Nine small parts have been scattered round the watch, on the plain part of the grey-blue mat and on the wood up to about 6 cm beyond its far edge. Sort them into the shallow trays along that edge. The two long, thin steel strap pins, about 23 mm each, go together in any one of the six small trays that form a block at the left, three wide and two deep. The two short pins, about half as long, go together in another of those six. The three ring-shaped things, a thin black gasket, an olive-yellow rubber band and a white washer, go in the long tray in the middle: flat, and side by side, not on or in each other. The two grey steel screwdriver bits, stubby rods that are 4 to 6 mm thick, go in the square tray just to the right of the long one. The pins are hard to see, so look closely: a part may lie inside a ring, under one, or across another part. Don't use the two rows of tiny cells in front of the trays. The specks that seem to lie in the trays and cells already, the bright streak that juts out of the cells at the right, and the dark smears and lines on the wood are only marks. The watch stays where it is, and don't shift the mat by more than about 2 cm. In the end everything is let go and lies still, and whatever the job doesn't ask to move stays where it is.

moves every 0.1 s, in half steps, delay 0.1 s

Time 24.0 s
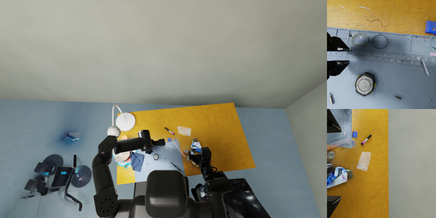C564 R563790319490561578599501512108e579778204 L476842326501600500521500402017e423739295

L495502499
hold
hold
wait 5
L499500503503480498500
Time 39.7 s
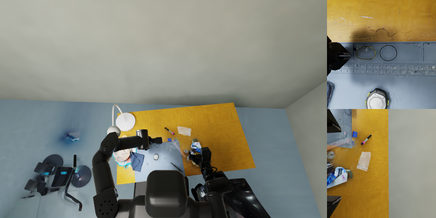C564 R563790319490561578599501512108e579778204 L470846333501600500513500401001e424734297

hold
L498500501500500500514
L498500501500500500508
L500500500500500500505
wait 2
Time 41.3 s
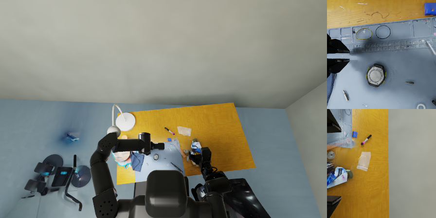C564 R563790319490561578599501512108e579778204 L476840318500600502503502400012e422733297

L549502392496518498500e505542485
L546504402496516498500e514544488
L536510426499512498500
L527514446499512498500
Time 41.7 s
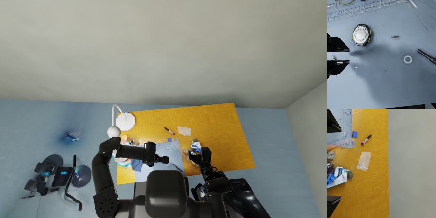C564 R563790319490561578599501512108e579778204 L484841299500600501492501400015e423739295

L513510474499506498500
L503504489
hold
hold
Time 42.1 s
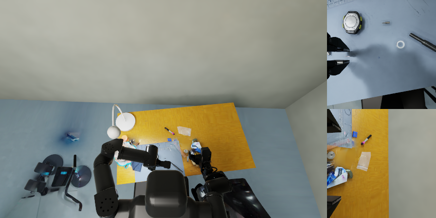C564 R563790319490561578599501512108e579778204 L485842296501600500489501401015e424742294

L500510500
L499520498500496500500
L498522497
L501518497
L503512501e511494507
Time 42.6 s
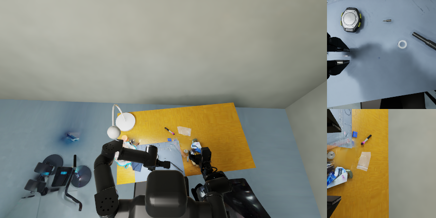C564 R563790319490561578599501512108e579778204 L485846296501600501491501400015e425743294

L501510497e511492507
L498504501501500502485
L498504501501500502485
L498504497498500501492
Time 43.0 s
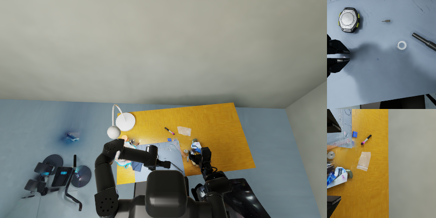C564 R563790319490561578599501512108e579778204 L486847297501600502491502400001e426742295

L499504489
L499504489
L499504489
L499504489
L499504489
L499504489
L499504489
L499504489
L499504489
L499504489
L499504489
L499494489
L499486489
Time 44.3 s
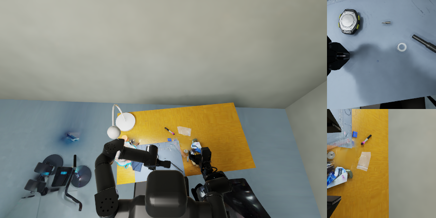C564 R563790319490561578599501512108e579778204 L486846297501600501491501400001e426742295

L494474513500498500500
L491466537502492499500
L478472570502488499500
L470482596500486500500
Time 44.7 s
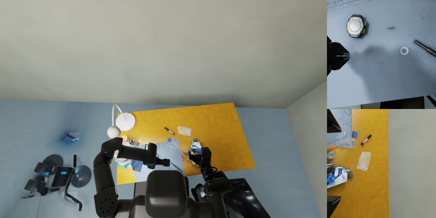C564 R563790319490561578599501512108e579778204 L484841302501600499495500400001e424738296

L453492624503484501500
L448496635503482501500
L446502628502482503500
L455506615501484502500
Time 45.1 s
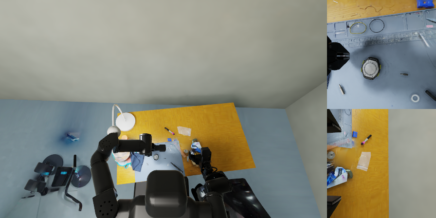C564 R563790319490561578599501512108e579778204 L474841327501600500507500400001e423732298

L469520578501488502500
L475528553503490501500
L492526518
L496518505
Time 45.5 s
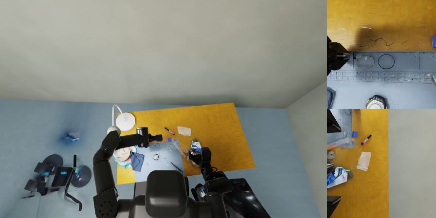C564 R563790319490561578599501512108e579778204 L470845339501600501514501401001e426732299

L503510498
L501504497
hold
hold
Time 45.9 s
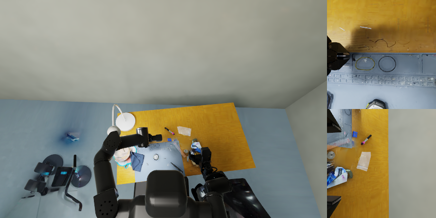C564 R563790319490561578599501512108e579778204 L470846338501600501514501401001e426735298

Le491524489
Le481550474
L506502494e480562465
L506502494e484566461
L499502491497496499500e486558464
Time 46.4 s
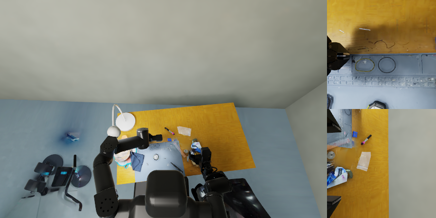C564 R563790319490561578599501512108e579778204 L471846340500600503510503401001e424741294

L496504484493492500500
L491500489496492500500
L489498497
L495498499
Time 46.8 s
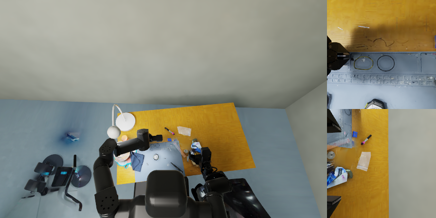C564 R563790319490561578599501512108e579778204 L470846338501600501513501401001e423746292

L495498503
L494498506
L496498505
hold
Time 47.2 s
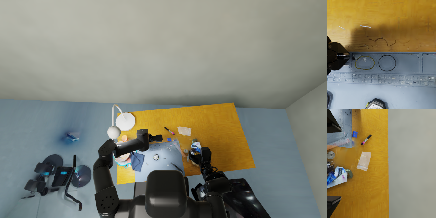C564 R563790319490561578599501512108e579778204 L470846338501600501514501401001e422747291

hold
hold
L500500500500500500514
L500500500500500500508
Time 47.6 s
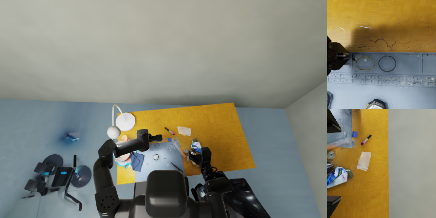C564 R563790319490561578599501512108e579778204 L470846338500600501514501401003e422747291

L500490500500500500505
L500482500
L497474515500516500500
L494470526500534500500
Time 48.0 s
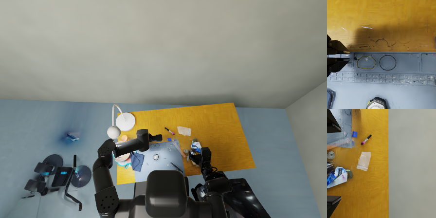C564 R563790319490561578599501512108e579778204 L470843338501600500509500400007e421745291

L481480552501550502509
L475492569501560502509
L471510563502550503506
L477520545502540503500
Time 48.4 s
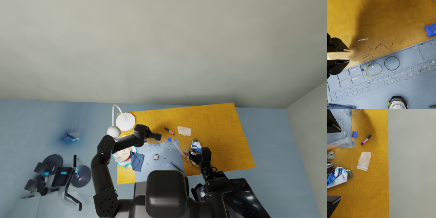C564 R563790319490561578599501512108e579778204 L468841350502600500471501404015e421739295

L488516519499522503500
L492506507
hold
hold
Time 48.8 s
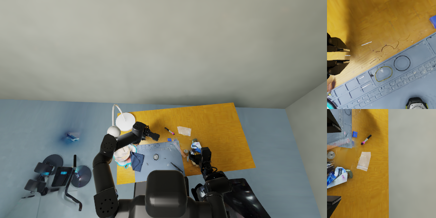C564 R563790319490561578599501512108e579778204 L466843352501600500462500407015e424739295

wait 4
L500508500
L500518500
L499522498
L499520498
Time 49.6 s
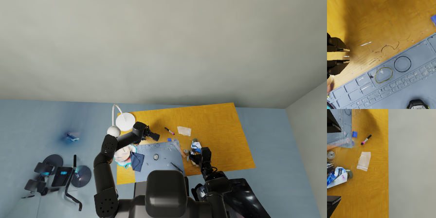C564 R563790319490561578599501512108e579778204 L466845353500600500462500408015e425740296

L500514500
L501512497
L501506497500502500485
L501504497500502500485
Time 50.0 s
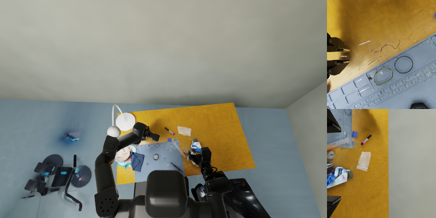C564 R563790319490561578599501512108e579778204 L466847353500600500462500408008e426741295

L499504498500500500493
hold
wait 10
L499494498
L499484498
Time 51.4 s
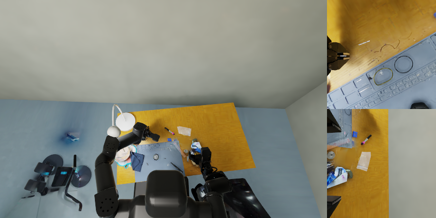C564 R563790319490561578599501512108e579778204 L466847352500600500461500408001e425741295

L502468487500484500500
L506458478500466500500
L523470448501452497500
L530484423502442496500
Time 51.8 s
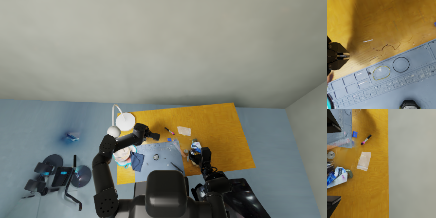C564 R563790319490561578599501512108e579778204 L466841348499600501484501401001e422741294

L529512426498450497500
L523526452498458497500
L513524479499476498500
L507516492499494498500
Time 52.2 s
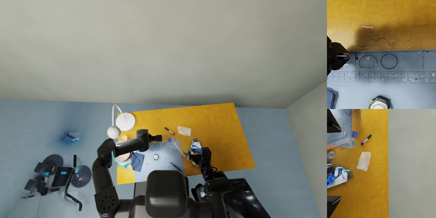C564 R563790319490561578599501512108e579778204 L470845336500600500513500401001e421746291

L503504501
L501500502
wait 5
L501498502499500498514
L501498502500500500508
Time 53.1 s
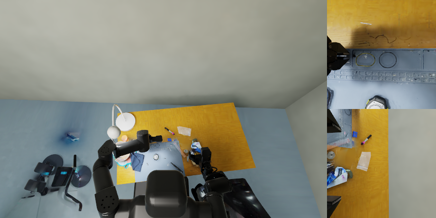C564 R563790319490561578599501512108e579778204 L470846336501600500513500401003e422747290

L498490501500500500505
L501480502
L509472516500506500500
L518468531500512500500
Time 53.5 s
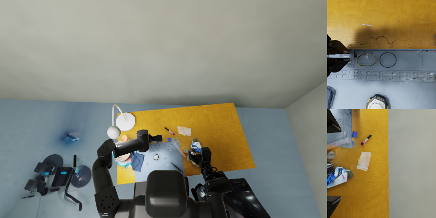C564 R563790319490561578599501512108e579778204 L471843337501600500512500401007e423746292

L531480565500520500509
L539492588500524500509
L528508576501520502506
L515520554502514503500
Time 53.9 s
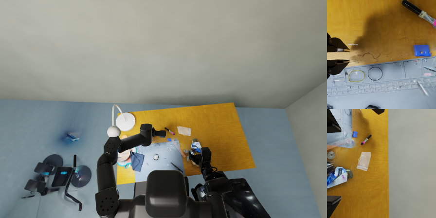C564 R563790319490561578599501512108e579778204 L479841352502600500496500400015e431742296

L502518524499506503500
L499508503
L496502498
L498502497
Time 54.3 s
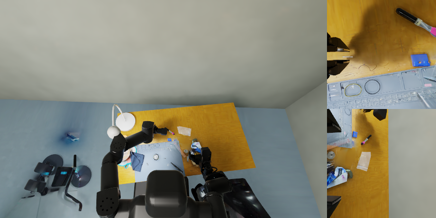C564 R563790319490561578599501512108e579778204 L479843355501600501494501400015e437743297

L498502497
L498502497
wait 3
L500510500500498500500
L500520500500494500500
L502522499
L504516500
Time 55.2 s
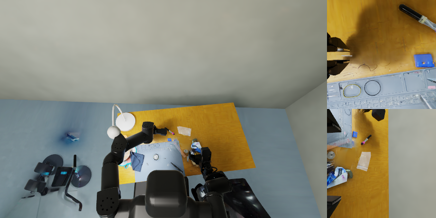C564 R563790319490561578599501512108e579778204 L478846354500600500496500400015e438744296

L504510502
L504506502
L504504502502500499485
L503502501502500499485
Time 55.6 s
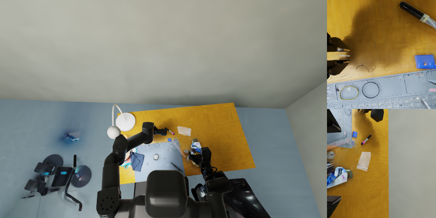C564 R563790319490561578599501512108e579778204 L478847355501600500496501400008e440745296

L502502496500500500493
L502502496
hold
hold
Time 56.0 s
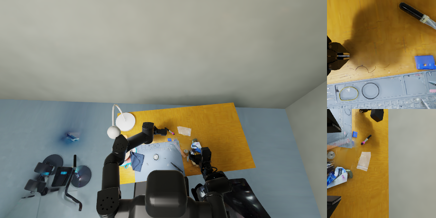C564 R563790319490561578599501512108e579778204 L479847355501600501496501400001e439745296

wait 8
L502494499
L502484499
L497470490500496500500
L494462485500494500500
L487468457502490499500
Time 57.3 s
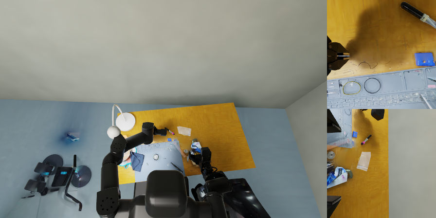C564 R563790319490561578599501512108e579778204 L478844352500600499498499400001e435744296

L477474432502486499500
L474492414501486497500
L478504413501488497500
L486518435499490498500
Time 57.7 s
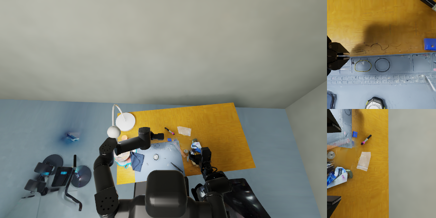C564 R563790319490561578599501512108e579778204 L471841336500600501510501400001e423745292

L494526462499492498500
L498522485
L498514497
L500504504
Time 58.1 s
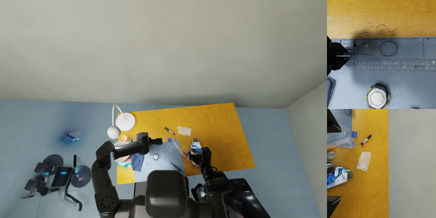C564 R563790319490561578599501512108e579778204 L470846331500600500513500401001e419748289

L503500505
L503498505
L503498505
L503498505
L503498505
L502498503
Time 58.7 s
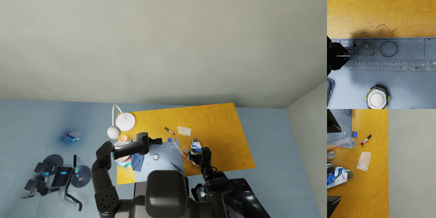C564 R563790319490561578599501512108e579778204 L470846331501600500513500401001e419748289

hold
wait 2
L500500500500500500514
L500500500500500500508
L500500500500500500505
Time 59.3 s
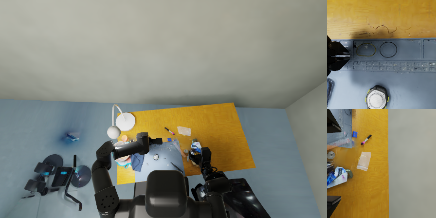C564 R563790319490561578599501512108e579778204 L470846332501600500513500401009e419748289

hold
hold
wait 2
L500490500
L500482500
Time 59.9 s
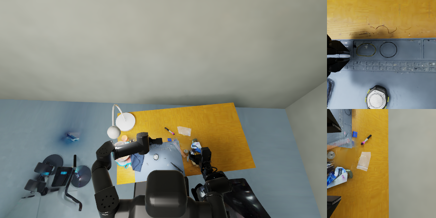C564 R563790319490561578599501512108e579778204 L470846331501600500513500401007e419748289

L501474486500520500500
L502472467500542500500
L502480427500568500512
L504490399499582503512
